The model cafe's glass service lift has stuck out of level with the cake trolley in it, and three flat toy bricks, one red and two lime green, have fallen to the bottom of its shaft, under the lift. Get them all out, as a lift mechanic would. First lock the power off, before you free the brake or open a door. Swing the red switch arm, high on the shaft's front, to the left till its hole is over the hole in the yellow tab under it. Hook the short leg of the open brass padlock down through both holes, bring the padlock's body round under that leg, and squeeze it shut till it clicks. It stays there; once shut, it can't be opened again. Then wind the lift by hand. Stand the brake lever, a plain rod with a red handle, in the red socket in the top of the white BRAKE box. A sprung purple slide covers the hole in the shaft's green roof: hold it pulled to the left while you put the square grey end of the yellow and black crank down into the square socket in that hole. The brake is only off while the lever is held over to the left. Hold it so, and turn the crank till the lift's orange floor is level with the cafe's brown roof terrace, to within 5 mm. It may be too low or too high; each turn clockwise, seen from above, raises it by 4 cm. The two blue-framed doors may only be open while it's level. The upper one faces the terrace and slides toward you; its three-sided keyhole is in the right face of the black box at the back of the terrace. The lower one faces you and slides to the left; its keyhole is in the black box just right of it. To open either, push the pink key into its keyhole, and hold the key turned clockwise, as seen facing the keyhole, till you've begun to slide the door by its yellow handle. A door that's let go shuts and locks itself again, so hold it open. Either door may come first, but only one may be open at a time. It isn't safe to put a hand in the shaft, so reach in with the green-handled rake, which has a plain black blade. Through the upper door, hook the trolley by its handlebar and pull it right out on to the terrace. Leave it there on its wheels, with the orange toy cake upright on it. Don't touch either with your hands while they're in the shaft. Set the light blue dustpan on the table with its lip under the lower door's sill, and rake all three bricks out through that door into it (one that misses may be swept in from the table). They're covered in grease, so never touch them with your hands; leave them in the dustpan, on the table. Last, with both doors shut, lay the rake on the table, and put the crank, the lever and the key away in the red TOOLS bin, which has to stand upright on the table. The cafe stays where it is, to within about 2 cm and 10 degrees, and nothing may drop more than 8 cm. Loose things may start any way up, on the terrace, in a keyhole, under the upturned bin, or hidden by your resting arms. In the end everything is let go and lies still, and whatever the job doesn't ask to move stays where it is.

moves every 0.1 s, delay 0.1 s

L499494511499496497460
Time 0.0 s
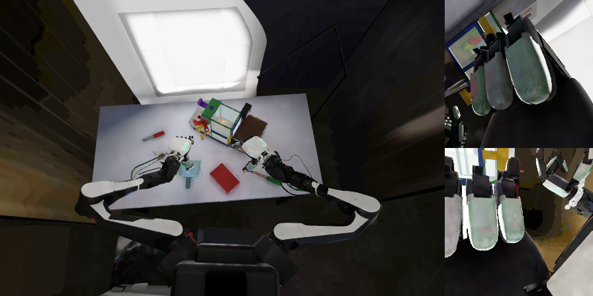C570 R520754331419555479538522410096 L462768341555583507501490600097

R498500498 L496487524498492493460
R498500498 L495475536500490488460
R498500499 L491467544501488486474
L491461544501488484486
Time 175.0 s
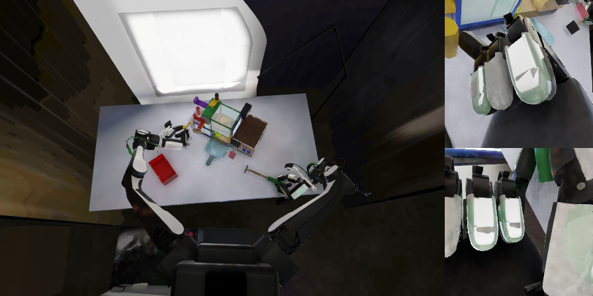C570 R570790309466589529541486590019 L451778380537549579582523448017

R494487494498498503490 L488501506501496503490
R494490494498499503490 L488501506501496503490
R494493494498499503490 L489501506501496503490
R494495493497498503490 L489500507502496503490
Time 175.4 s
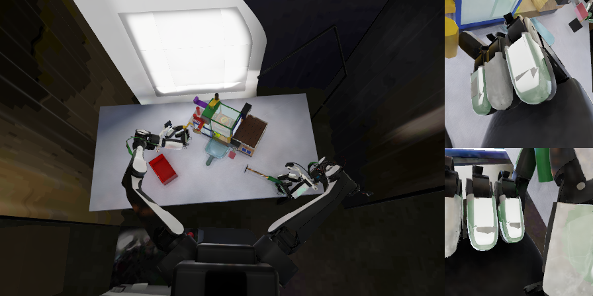C570 R570788309466589530541486590019 L451778380537549579582523448017

R494496493497498504490 L489500507502496503490
R493496493498498504490 L489500507501496503490
R493497493498498503490 L489500507501496503490
R494497492498498503490 L488500507501496503490
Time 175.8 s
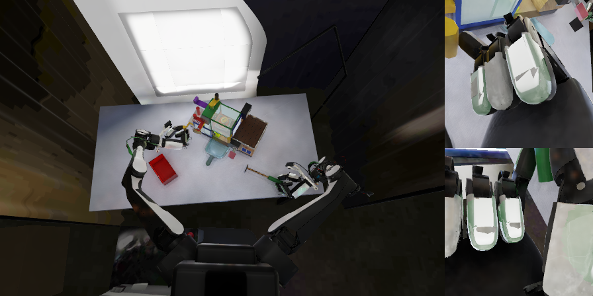C570 R570787309466589529541486590019 L451778380537549579582523448017

R493497492498498504490 L488501506501496503490
R493497492497498503490 L488501506501496503490
R493497492497499503490 L489501506501497503490
R493496492498499504490 L489500507502497503490
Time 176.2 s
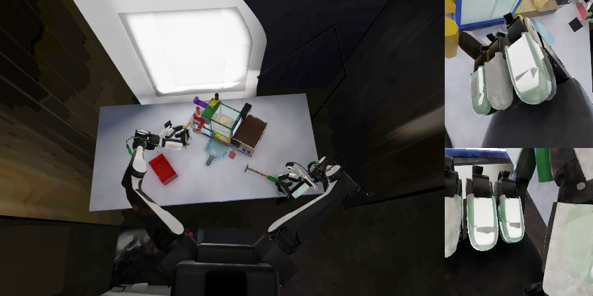C570 R570787310466590529541486590019 L451778380537549579582523448017

R493496492498498504490 L489500507502496503490
R494497492497498503490 L489501506501496503490
R494497492497498503490 L490501506501496503490
R494497492498498503490 L490501506501497503490
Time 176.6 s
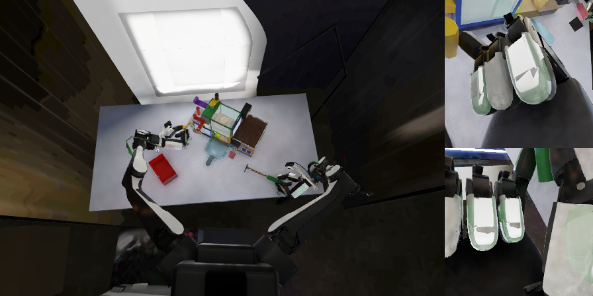C570 R570787310466589530542486590019 L451778380537549579582523448017

R494497492498498503490 L489501506501497503490
R494497493498498503490 L489501506501496503490
R494497492497498503490 L490501506501496503490
R494497492497498503490 L490501505501497503490
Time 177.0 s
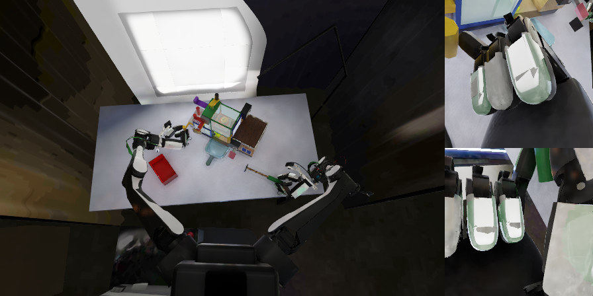C570 R570787310466589530541486590019 L451778380537549579582523448017

R494496493498498504490 L489501506501497503490
R494496493498499504490 L489501506501496503490
R494497492497499503490 L490501506501496503490
R494497492497498503490 L490501505501497503490
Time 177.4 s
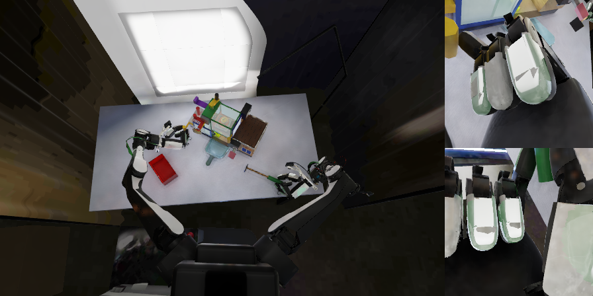C570 R570787310466589530541486590019 L451778380537549579582523448017

R494497492498498503490 L489501506501497503490
R494497493498498503490 L489501506501496503490
R494497492498498503490 L490501506501496503490
R494497492498498503490 L490501505501497503490
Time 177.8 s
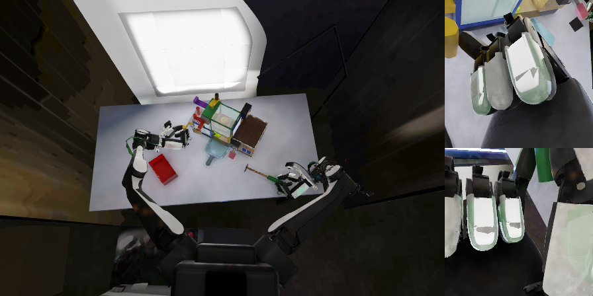C570 R570787310466589530541486590019 L451778380537549579582523448017

R494497492497498503490 L489501506501497503490
R494497492497498503490 L489501506501496503490
R494497492498498503490 L490501506501496503490
R494497493498498504490 L490501505501496503490
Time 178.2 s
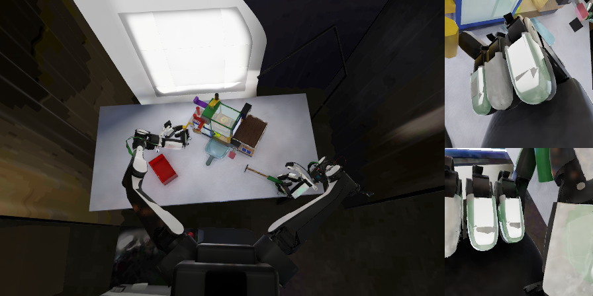C570 R570787309466589529541486590019 L451778380537549579582523448017

R494497493498498504490 L489501506501497503490
R494497492497499503490 L489501506501497503490
R494497492497499503490 L489501506501496503490
R494497493498498503490 L490501506501496503490
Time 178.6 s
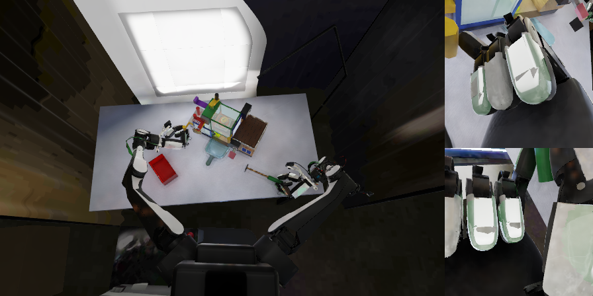C570 R570787310466589530541486590019 L451778380537549579582522448017

R493497492498498503490 L490501505501497503490
R493497492497498503490 L489501505501497503490
R493497492497498504490 L489501506501496503490
R494496493498498504490 L489501506501496503490
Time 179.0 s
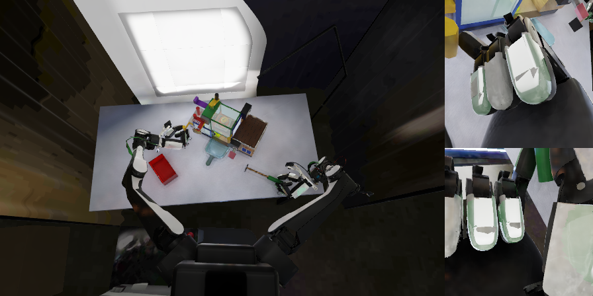C570 R570787310466589529541486590019 L451778380536549579582522448017

R494497492498498503490 L490501506501497503490
R494497492497499503490 L490501506501497503490
R494497492497499503490 L489501506501496503490
R493497492497498503490 L490501506501496503490
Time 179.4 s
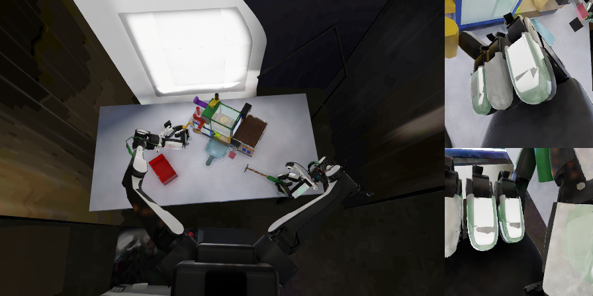C570 R570787310466589530541486590019 L451778380537549579582522448017

R493497492498498503490 L490501505501497503490
R493496492498498504490 L489501506501497503490
R494496492498498504490 L489501506501496503490
R494497492497498503490 L490501506501496503490
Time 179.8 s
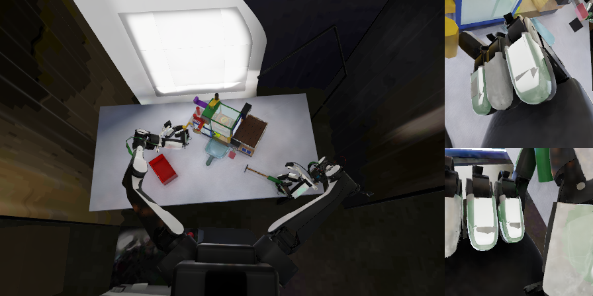C570 R570787309466589530541486590019 L451778380537549579582522448017

R494497493497499503490 L490501505501497503490
R494497493498499504490 L489501505501497503490
R494497492498498504490 L489501506501496503490
R494497492497498503490 L489501506501496503490
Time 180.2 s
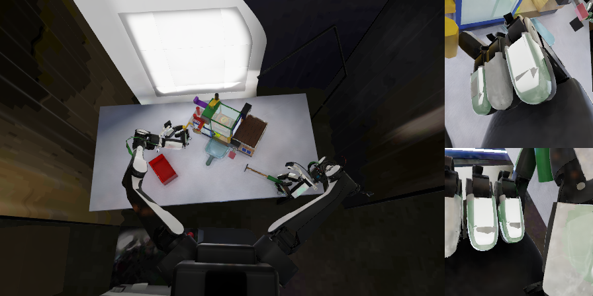C570 R569787310465589530542486590019 L451778380537549579582522448017

R494497492497498503490 L489501506501497503490
R494497492497498503490 L490501506501497503490
R494497492497498503490 L490501506501496503490
R494497492498498503490 L490501506501496503490
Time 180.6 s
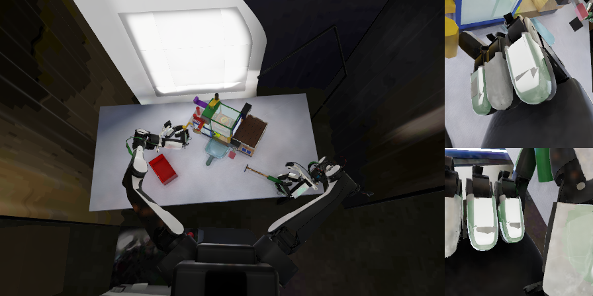C570 R570787310466589529541486590019 L451778380537549579582522448017

R494497493498498503490 L490501505501497503490
R494497493498498503490 L489501506501497503490
R493497493498499503490 L489501506501496503490
R493497493498499504490 L489501506501496503490
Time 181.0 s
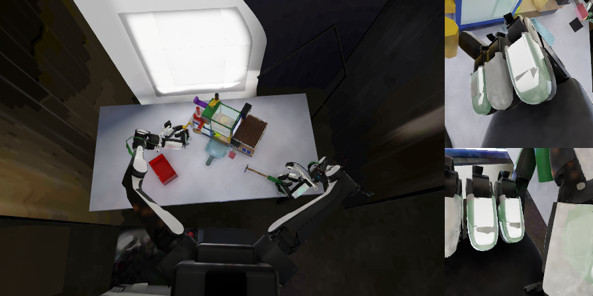C570 R570787309466589529541486590019 L451778380537549579582522448017

R494497492497498504490 L490501505501496503490
R494497492497498503490 L489501506501497503490
R494497493497498503490 L489501506501497503490
R494497492498498503490 L489501506502497503490
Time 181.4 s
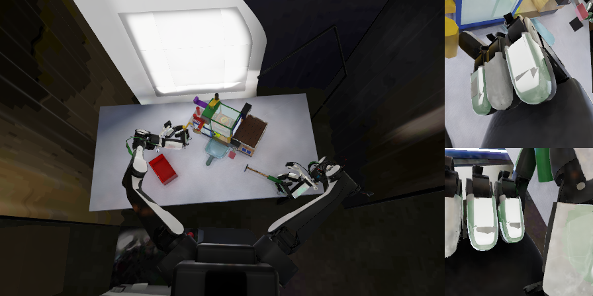C570 R570787310466589530542486590019 L451778380537549579582522448017

R493497492498498503490 L490501505502496503490
R494497492498498503490 L490501506501496503490
R493497492497498504490 L490501506501496503490
R493497492497498504490 L489500506501497503490
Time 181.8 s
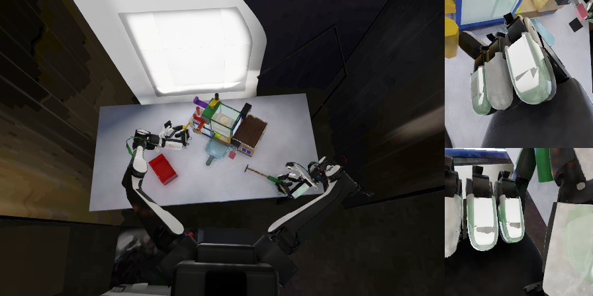C570 R570787309466589529541486590019 L451778380537549579582522448017

R493497492497498503490 L489501506501497503490
R494497493498499503490 L489501506501496503490
R493497493498499504490 L490501506501496503490
R493497492498498503490 L490501506501497503490
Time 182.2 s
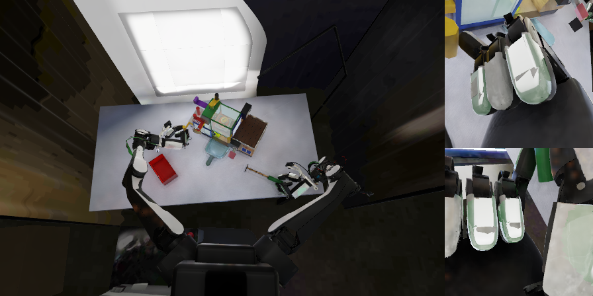C570 R570787310466589530541486590019 L451778380537549579582522448017

R494498492497498503490 L489501506501497503490
R493497492497498503490 L489501506501496503490
R493497491497498504490 L490501505501496503490
R493497492498498504490 L490501505501497503490
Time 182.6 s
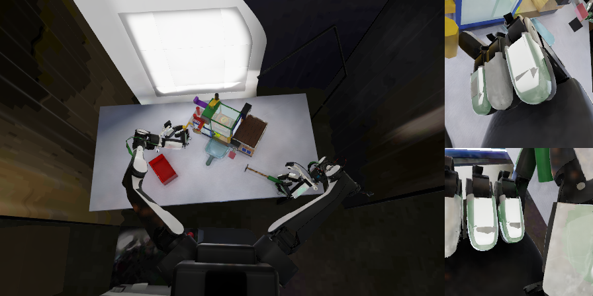C570 R570787310466589529541486590019 L451778380537549579582522448017

R494497492498498503490 L489501506501497503490
R494497493498498503490 L489501506501497503490
R494497493498498503490 L489501506501496503490
R494497492497499503490 L490501505501496503490
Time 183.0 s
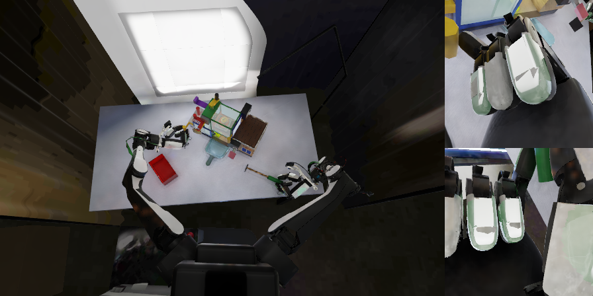C570 R570787310466589530541486590019 L451778380537549579582522448017

R494497492497499503490 L490501505501496503490
R494497492497498503490 L489501506501497503490
R494497492498498504490 L489501506501497503490
R494497492498498504490 L489501506501497503490
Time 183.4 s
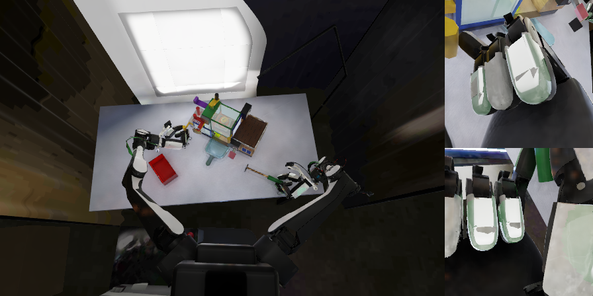C570 R570787310466589530541486590019 L451778380537549579583522448017

R494498492497498503490 L490501506501496503490
R494498492497498503490 L490501506501496503490
R494497493498498503490 L490501505501497503490
R493497492498498503490 L489501505501497503490
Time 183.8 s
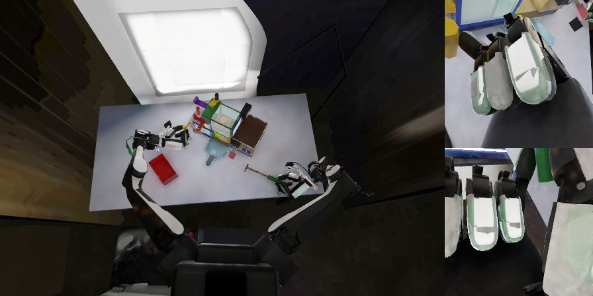C570 R570787310466589530541486590019 L451778380537549579582522448017

R493497492497498503490 L489501506501496503490
R494497492497499503490 L489501506501496503490
R493497492498499504490 L489501506501497503490
R493497492498498504490 L489501506502497503490
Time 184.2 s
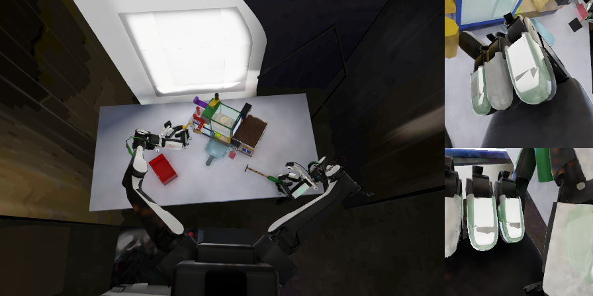C570 R570787310466589530541486590019 L451778380537549579583522448017

R494497492497498503490 L490501506502496503490
R494497492497498503490 L490501506501496503490
R493497492497498503490 L490500506501496503490
R493497492497498504490 L489500506501497503490
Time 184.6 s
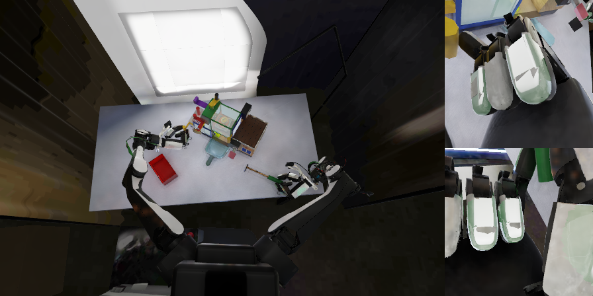C570 R570787310466589530542486590019 L451778380537549579582522448017

R493497492498498504490 L489501506501497503490
R493497492498498503490 L489501506501496503490
R494497492498499503490 L490501506501496503490
R494497492497498503490 L490501505501497503490
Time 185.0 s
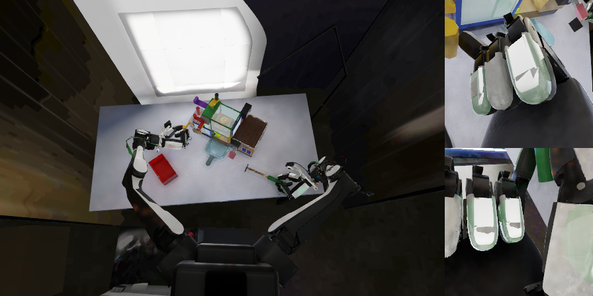C570 R570787310466589530541486590019 L451778380537549579583522448017

R487496488498500503490 L489501505501497503490
R480494485500501503490 L489501506501496503490
R470491478501504503490 L489501506501496503490
R465488474502505502490 L490501506501497503490
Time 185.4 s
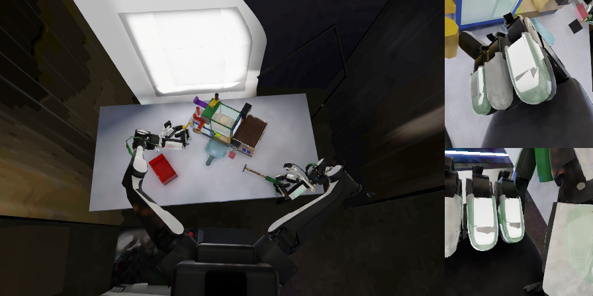C570 R566787308467589533544484588019 L451778380537549579583522448017

R475489478500502502490 L490501506501497503490
R474488479500503501490 L489501506501496503490
R468489480502506500490 L489501506501496503490
R468488479501504501490 L490501505501497503490
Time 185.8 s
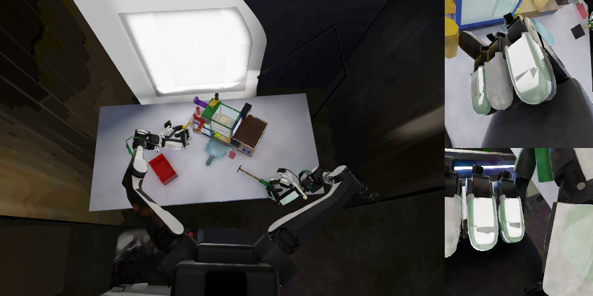C570 R557786304473588539551479583019 L451778380537549579583522448017

R465487478500504502490 L490501506501497503490
R462487481502506501490 L489501506501496503490
R461487482502506501490 L489501505501496503490
R458485483501506502490 L490501505501497503490
